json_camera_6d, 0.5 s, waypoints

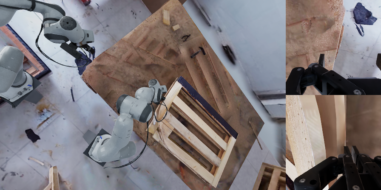R 169 43 1578, 26 42 87, -79 -42 44, 8. L -379 -308 1093, -10 7 99, -81 -59 -5, 88. Camera 1405, 43 -11 -90
{"right": {"position": [0.169, 0.043, 1.578], "rotation": [-0.548, 0.806, -0.224, -0.794, -0.416, 0.443], "gripper": 0.008}, "left": {"position": [-0.379, -0.308, 1.093], "rotation": [-0.581, 0.805, -0.115, -0.807, -0.589, -0.045], "gripper": 0.088}}

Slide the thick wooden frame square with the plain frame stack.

{"right": {"position": [0.188, 0.057, 1.576], "rotation": [-0.546, 0.806, -0.230, -0.792, -0.406, 0.456], "gripper": 0.008}, "left": {"position": [-0.379, -0.308, 1.093], "rotation": [-0.581, 0.806, -0.116, -0.807, -0.588, -0.044], "gripper": 0.088}}
